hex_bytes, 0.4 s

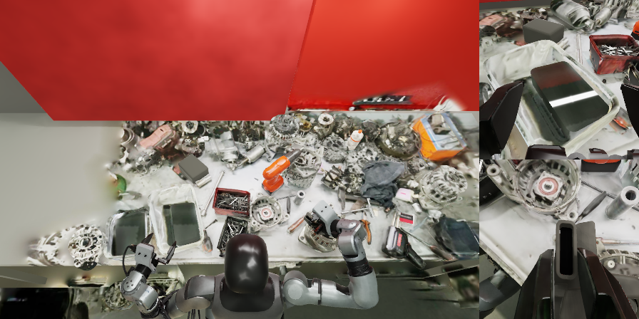R 271 891 298, -45 79 43, 74 5 68, 16. L -240 915 238, 34 29 90, 94 -4 -34, 82. Camera 1098, 2 85 52, 100 -2 0

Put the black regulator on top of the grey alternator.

61AAAD729715817917FFF800800800800800800000
